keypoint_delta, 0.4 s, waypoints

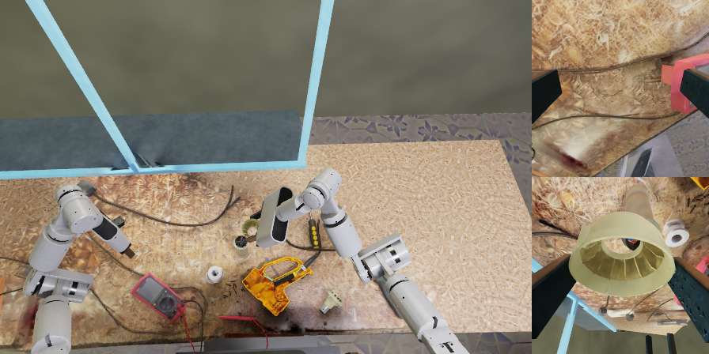R -40 1069 412, -49 87 9, -19 0 -98, 66. L -447 1085 364, 3 100 -4, 80 -5 -60, 94. Camera 1274, 0 87 49, 100 0 0

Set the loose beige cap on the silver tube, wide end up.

R481511490498500491503501512 L500500500
